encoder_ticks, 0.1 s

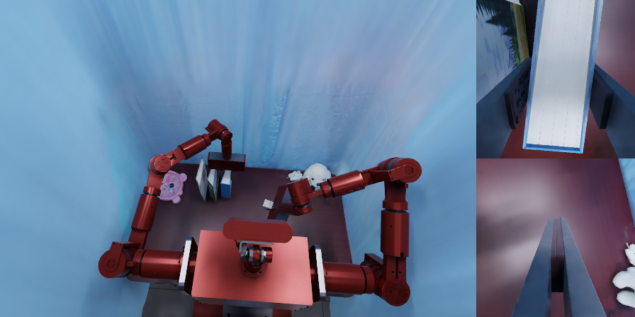R joints 30 91 -6 -111 90 67 41, 278 -66 234, 36 27 -89, 91 -31 27, 0. L joints -16 97 29 -44 56 -84 136, 462 120 142, -4 1 -100, 0 -100 -1, 37. Camera -140 38 1222, 55 3 -83, 7 -100 1
2394,3086,1979,791,3069,2807,2520,0,1870,3152,2377,1552,2682,1097,3601,37

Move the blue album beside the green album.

2394,3086,1979,791,3069,2807,2520,0,1878,3157,2382,1553,2685,1102,3595,21
